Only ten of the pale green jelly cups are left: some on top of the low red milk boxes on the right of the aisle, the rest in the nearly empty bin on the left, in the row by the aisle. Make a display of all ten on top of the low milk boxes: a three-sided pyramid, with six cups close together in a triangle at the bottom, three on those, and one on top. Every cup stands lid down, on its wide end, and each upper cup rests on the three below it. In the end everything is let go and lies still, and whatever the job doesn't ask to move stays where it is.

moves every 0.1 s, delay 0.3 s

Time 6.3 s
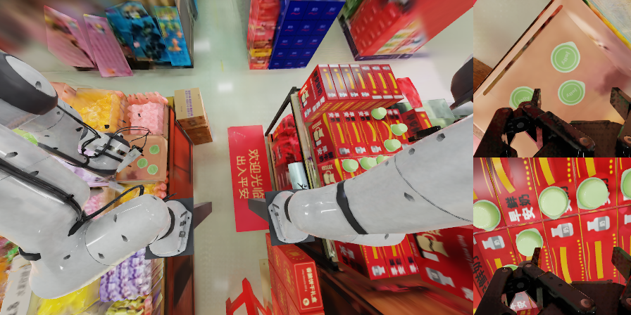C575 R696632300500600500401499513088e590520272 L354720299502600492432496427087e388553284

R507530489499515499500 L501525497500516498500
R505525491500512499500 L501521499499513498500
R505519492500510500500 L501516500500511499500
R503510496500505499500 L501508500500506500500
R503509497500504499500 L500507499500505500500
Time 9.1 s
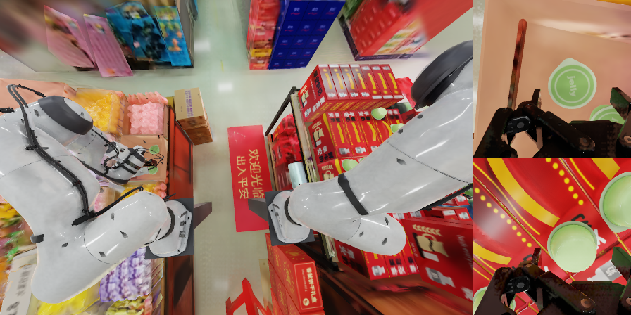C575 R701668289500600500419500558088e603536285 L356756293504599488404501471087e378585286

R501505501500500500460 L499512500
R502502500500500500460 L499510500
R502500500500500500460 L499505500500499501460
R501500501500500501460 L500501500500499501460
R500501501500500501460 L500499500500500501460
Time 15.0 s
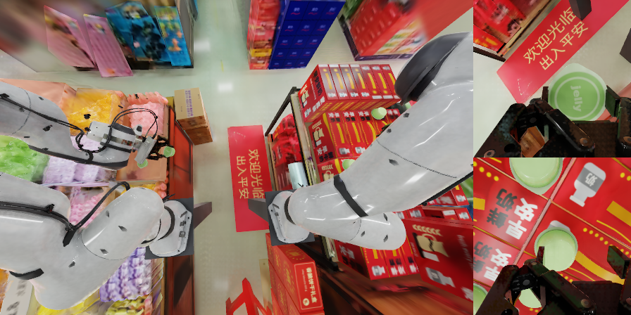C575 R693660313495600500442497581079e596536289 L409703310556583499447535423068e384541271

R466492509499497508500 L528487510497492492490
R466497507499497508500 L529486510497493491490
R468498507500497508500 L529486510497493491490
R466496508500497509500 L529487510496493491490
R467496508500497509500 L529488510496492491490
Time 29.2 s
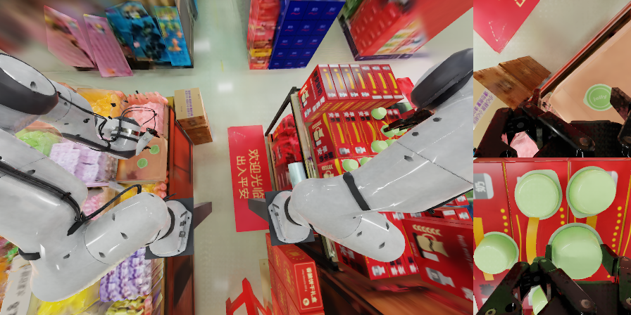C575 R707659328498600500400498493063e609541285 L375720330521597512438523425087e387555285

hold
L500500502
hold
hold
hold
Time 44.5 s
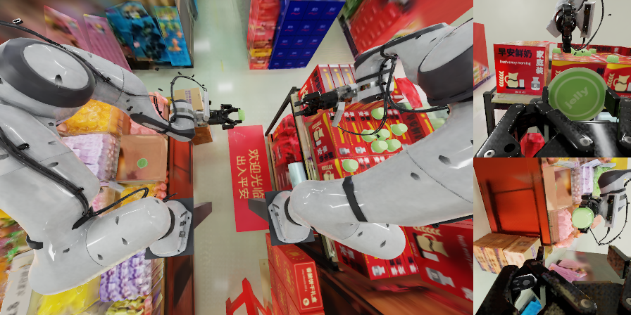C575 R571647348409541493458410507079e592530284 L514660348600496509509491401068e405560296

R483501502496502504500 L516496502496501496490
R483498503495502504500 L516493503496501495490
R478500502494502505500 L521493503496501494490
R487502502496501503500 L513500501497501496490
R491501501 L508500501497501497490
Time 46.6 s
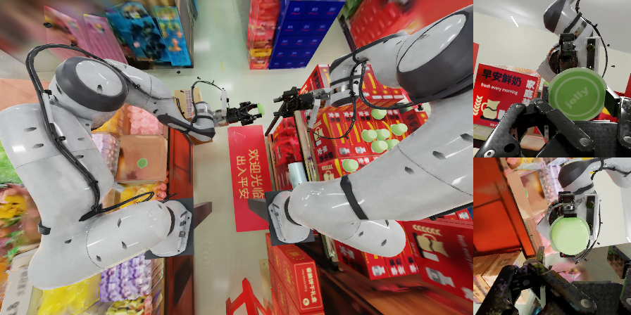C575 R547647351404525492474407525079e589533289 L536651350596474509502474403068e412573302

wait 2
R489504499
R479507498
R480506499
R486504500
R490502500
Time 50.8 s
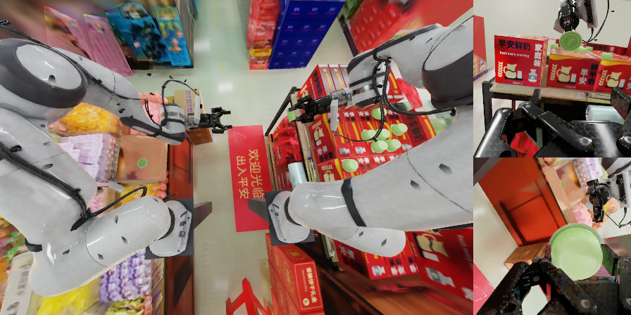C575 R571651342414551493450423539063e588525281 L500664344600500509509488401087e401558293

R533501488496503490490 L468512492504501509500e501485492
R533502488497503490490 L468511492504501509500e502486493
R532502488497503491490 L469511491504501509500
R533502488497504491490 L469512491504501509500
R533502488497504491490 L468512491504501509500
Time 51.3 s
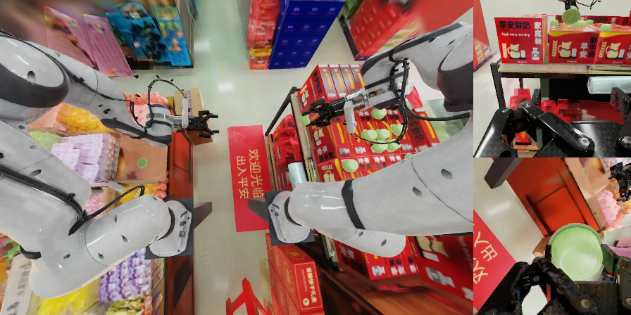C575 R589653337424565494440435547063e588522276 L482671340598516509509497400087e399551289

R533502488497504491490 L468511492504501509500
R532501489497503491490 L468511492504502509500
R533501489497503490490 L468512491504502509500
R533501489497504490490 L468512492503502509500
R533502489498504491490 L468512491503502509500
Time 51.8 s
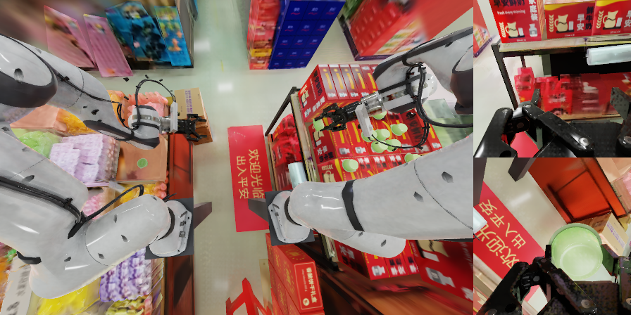C575 R607654332436576495434448555063e589520273 L466678336595531508507506400087e398546286

R532502488498504491490 L468511492504502509500
R533502488498505491490 L468512492504502509500
R533501489498504490490 L468512491504502509500
R533501488498504491490 L468511492503502509500
R532502489498505491490 L468511492503502509500
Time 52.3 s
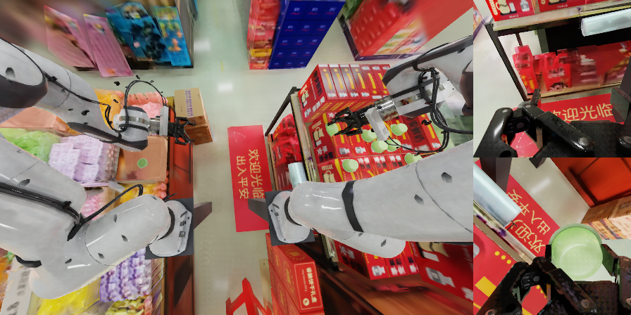C575 R626655326451587496431464563063e590519270 L447685331588547508501514401087e397543283

R533502489499505491490 L468511492504503509500
R533502489499504490490 L468512492504503509500
R533502488499504491490 L468512491503503509500
R533502489499505491490 L468512491503503509500
R534502489499505491490 L468511492503503509500
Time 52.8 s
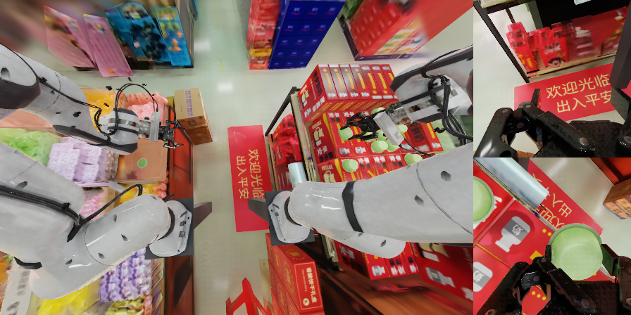C575 R642656321464593497432476569063e591519269 L432691328581559507494520402087e396542281

R534503489499505490490 L467511493503503509500
R533503490499505491490 L467511493502504509500
R534503489499505491490 L468512493502504509500
R531502490499504492490 L471512494502503508500
R526501492500504493490 L476511494502503507500
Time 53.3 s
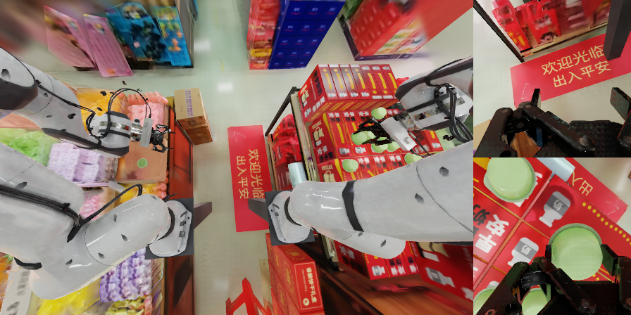C575 R662658315482598499436489576063e592519269 L413698323569572506484523404087e394542280

R520501494500503494490 L480508496502503505500
R512501496500501496490 L489504498501501503500
R509501496500501497490 L491504499501501503500
R510500497500502497490 L490504498501501503500
R512500496500502497490 L489504498501501503500
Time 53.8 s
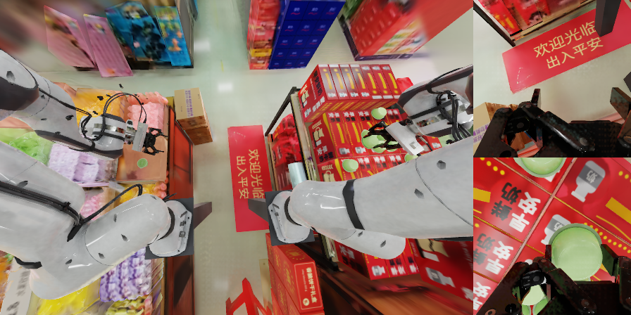C575 R674658311494600500440496580063e594521270 L402702321562578505477524406087e393543280

R509501497 L491503498
R508501497500501498490 L492503499500501502500
R508500497 L493503499500501502500
R507500497500501498490 L492503499501501503500
R507501498500501498490 L493504499
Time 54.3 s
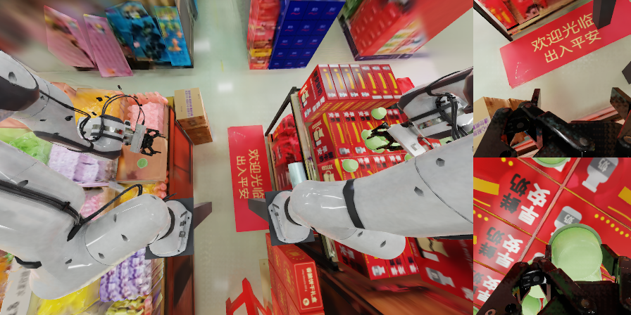C575 R678659310497600500442498582063e595521270 L398704320559581505475524406087e393543280

R505501499 L496503499
R502501499 L498501500
hold
hold
hold
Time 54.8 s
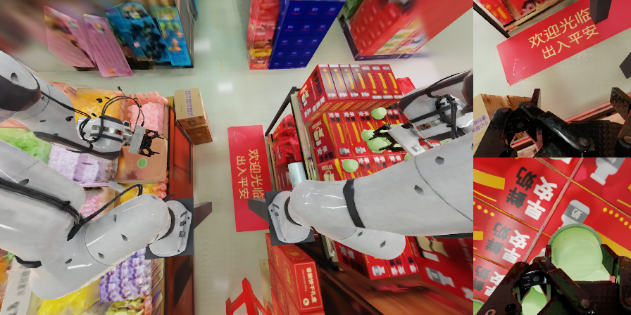C575 R681659309500600500443500582063e596522271 L395705319557582505473524407087e392544280

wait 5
R500510500 L490504497501502503500
R500520500 L479508494501503506500
R501523500 L473511492501503507500
R502518501 L476511494501503507500
R501510502 L476511495501503507500
R501509501 L476510494500504507500
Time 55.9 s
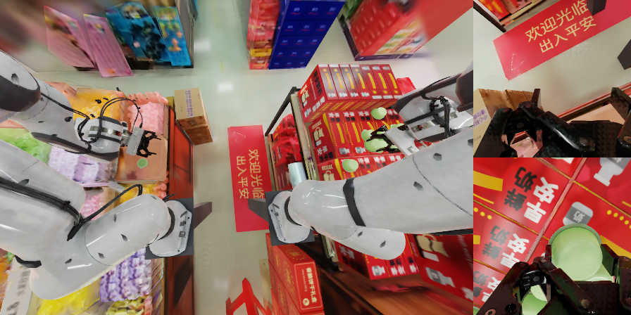C575 R681666309500600499443500582063e597524273 L388707317551586505468524408087e391545281

R500509501 L475511494500504506500
R501507501 L474511494501504507500
R501505501 L475512494501504507500
R501504501 L475511493501503507500
R500503501500500500525 L475511494500503506500
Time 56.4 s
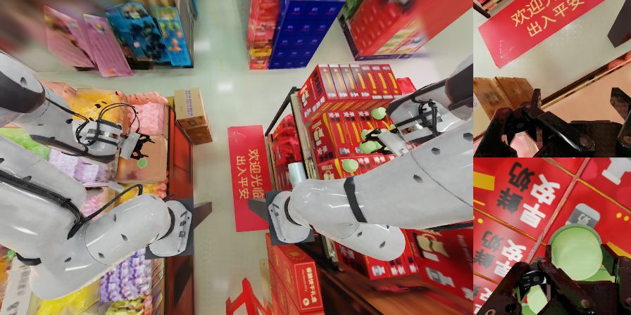C575 R681670309500600500443500582063e600527276 L376711315542591503461522411087e390547281

R500501502500500500525 L474511494500504507500
R501500501500500500525 L475511495500504507500
R500500500500500500517 L476511495500504507500
R496489497500500500508 L476512494500504506500
R493477494 L475513494500504507500
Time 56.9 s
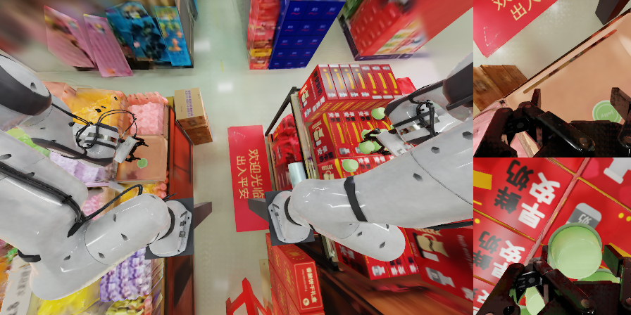C575 R681671309500600500443500582080e600527275 L362717312529596502452517414087e387552282

R484472486500497500500 L475514494500504507500
R477478480500494500500 L476514494500503507500
R473491475499492500500 L477516495500503506500
R473495476500491499500 L478517495500504506500
R473496476500490499500 L480519496500504507500
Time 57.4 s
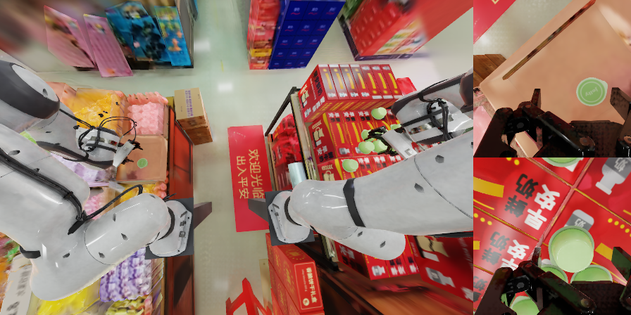C575 R676662305499600500440499580088e595521269 L349723309518598501445511417087e384558284

R473495476500490499500 L481520497500504507500
R475496477500491500500 L485520498500504506500
R480496482500492500500 L488519499500503505500
R484497485500494499500 L491515500500502504500
R491498492500497499500 L496509500
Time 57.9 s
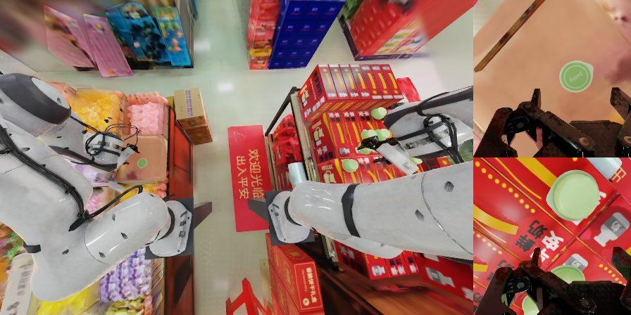C575 R663660294500600500428500569088e589514258 L340731306508600500439505421087e381566285

R492499494500497500500 L497507500
R493499494500497500500 L497507500500501501500
R491498492500497500500 L497510500
R492498493 L498509500500501502500
R494499494500498499500 L498507501
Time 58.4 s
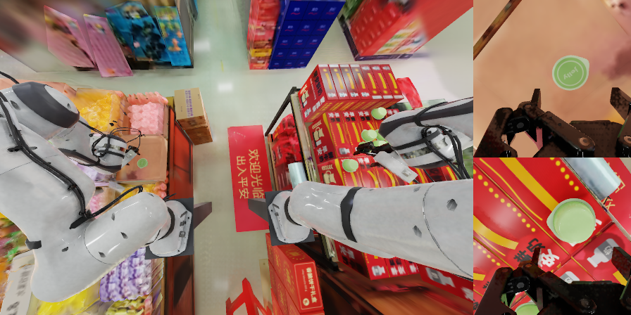C575 R657660288499600499422500562088e586511250 L337737306503600500436502423087e379572285

R495499495500497499500 L499506500
R494498495 L498507500500501501500
R494498495501498500500 L498507500
R497499496 L499504501
R499500499 L500502501
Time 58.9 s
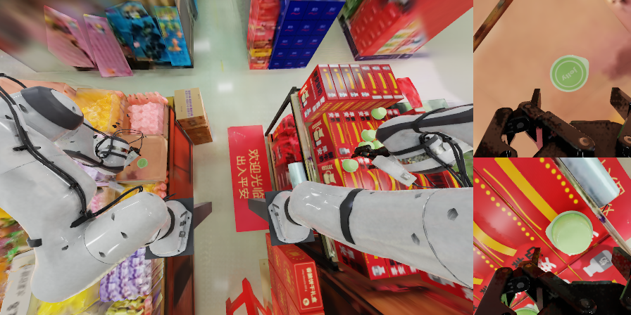C575 R654659285500600500419500559088e584510247 L336740305502600500435501424087e379575286

R500499500
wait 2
R500510500 L500513500
R500521500 L500526500
R500526501 L499535500
R501521503 L498533501
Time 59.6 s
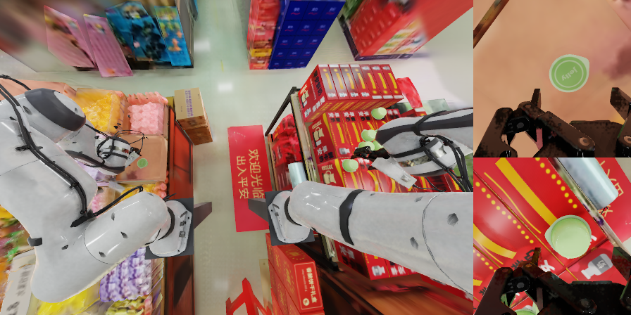C575 R653659284500600500419500558088e584510247 L336742305501600500435500424087e378580286

R501512502 L498526502
R501511500 L498524502
R501510500 L499520501
R500509502 L499517501
R501505501500500500460 L499512501
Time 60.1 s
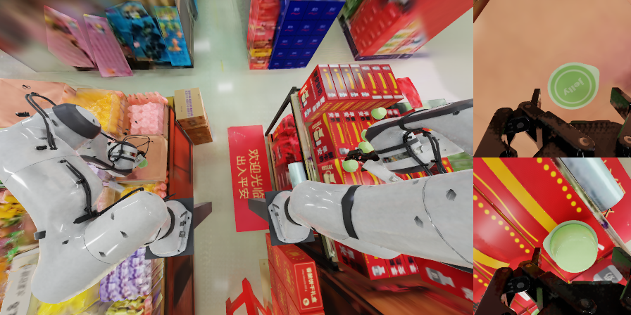C575 R653669284500600500419500558088e588513256 L336758305501600500435500424087e377592285

R501502500500500500460 L500510501
R501500500500500500460 L500506501500500501460
R500501500500500500460 L500502501500500501460
R500501500500500500460 L500500501500500500460
R500501500500500500460 L500500500500500500460
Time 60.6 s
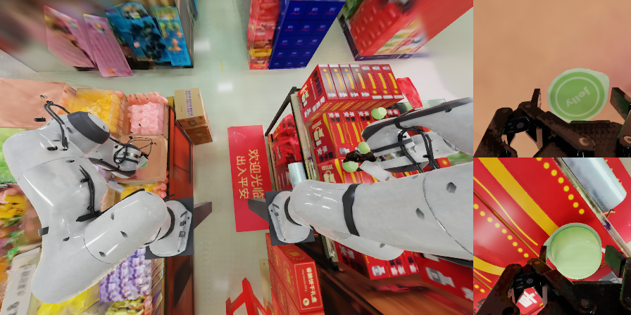C575 R653671284500600500419500558064e590514259 L336764305500600500435500424084e377599285

R502488504500500500460 L500500500500500500460
R505476507500500500460 L500500500500500500460
R511471516500497500490 L500489500500500500460
R516478521500494501490 L500478500
R518491523499494500490 L500465499
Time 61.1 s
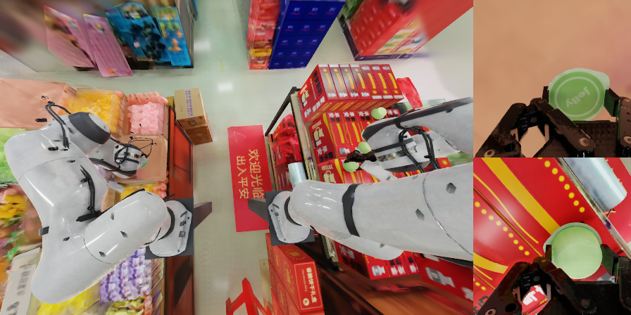C575 R653669285500600500418500558063e589514258 L336764306500600500435500424067e378598285

R516497522499494500490 L502461499
R513498518500494500490 L502465498
R514498518500494501490 L502466499
R515498519500494501490 L502465499
R515499519500494500490 L502462499
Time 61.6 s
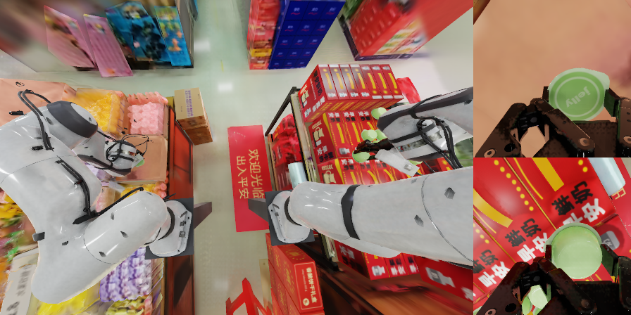C575 R661661295501600500413501549063e588514258 L335751306500600500435500424067e377586285

R515499519500494500490 L502462499
R514499519500493500490 L502463499
R515499520500493501490 L502464498
R518499523500493500490 L502478499
R521498526500492500490 L502493499
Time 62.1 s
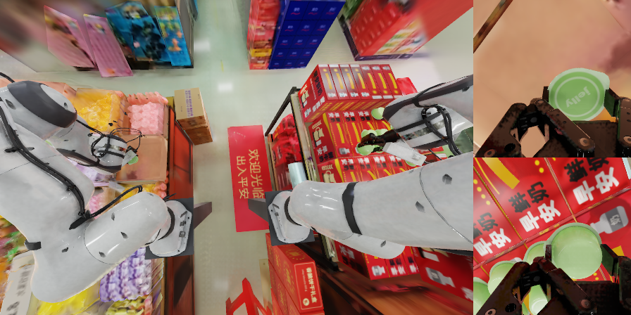C575 R668660305500600500408500538063e591517264 L335733306500600500435500424067e380570285

R522498529500491500490 L501504499
R522499529500490501490 L499502500
R523499529500490501490 L499499502
R523498529500491501490
R522498529500491500490
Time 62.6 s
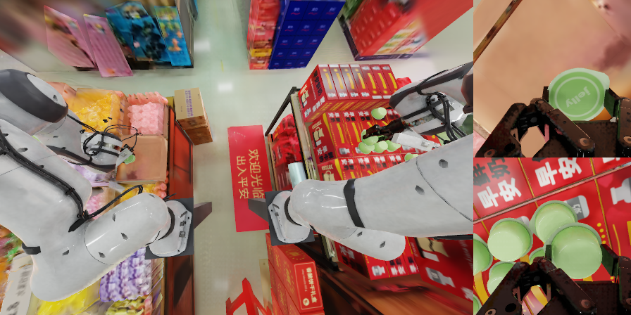C575 R679660319501600500402501521063e597524272 L336726305500600500435500424067e382562284

R522498529500491500490
R520499525500492500490
R518498521500493501490
R514498517500494500490
R508498510500497500490
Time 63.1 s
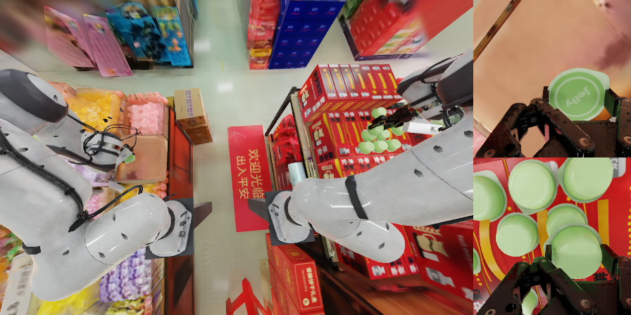C575 R690660334500600500400500505063e603531279 L336726306500600500435500424067e382562284

R506499508500497500490
R507499507
R509498509499497500490
R507499507
R505498506500498500490
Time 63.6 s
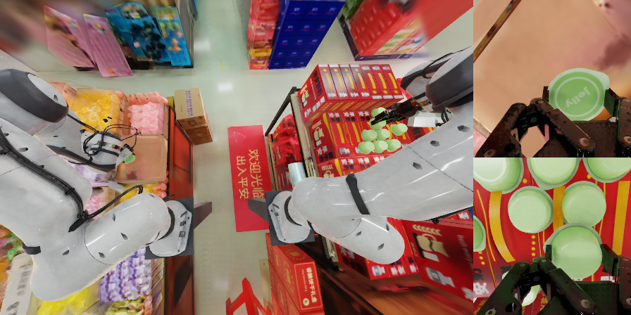C575 R694659339500600501400500498063e606536282 L336726306500600500435500424067e382562284

R506498505500498500490
R506498505
R505499507500498500490
R503499504
R502498500
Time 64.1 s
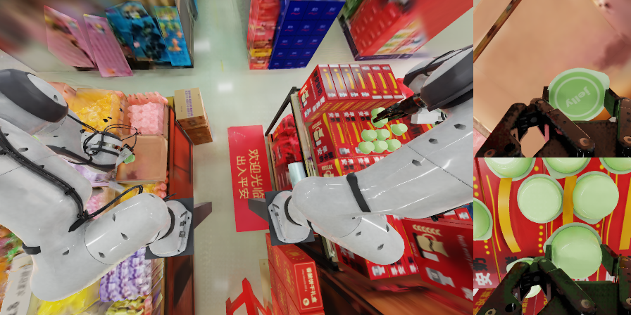C575 R697659343500600500400500494063e608539283 L336726306500600500435500424067e383562284

R501498499
hold
hold
hold
hold
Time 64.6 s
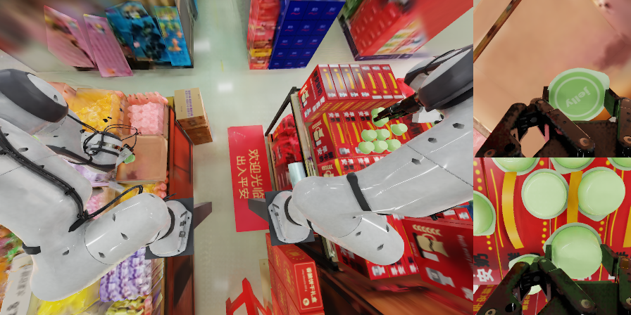C575 R698659344499600501400500492063e609540284 L336726306500600500435500424067e383562284

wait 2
R501510499 L511494501500498497490
R501520499 L521488503500496494490
R501523500 L530483506500495492490
R501519502 L531484506500495492490
R501510502 L532488505500495492490
R501510502 L531488506500495492490
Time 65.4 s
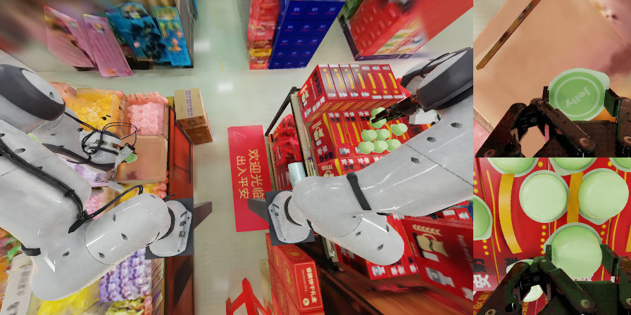C575 R698664343500600499400500492063e610542284 L342723307506600500438504422067e384559284

R501510502 L532488507500496492490
R501508503 L532488507500496492490
R501505502 L532489507500495492490
R501504502 L531489508499495492490
R501504502500500500525 L531488508499495492490
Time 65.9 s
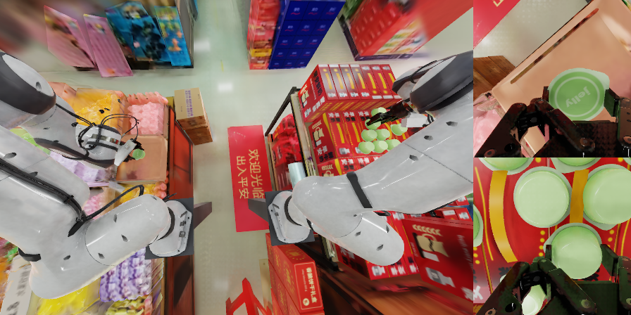C575 R698670343500600500400500492063e612545286 L360715310522598501447513416067e390550283

R501503502500500500525 L532488508499495492490
R501501502500500500525 L532489507499495491490
R500501501500500500518 L531489507499496491490
R497490501 L531489508499496492490
R494478501500500500491 L532488508499495492490
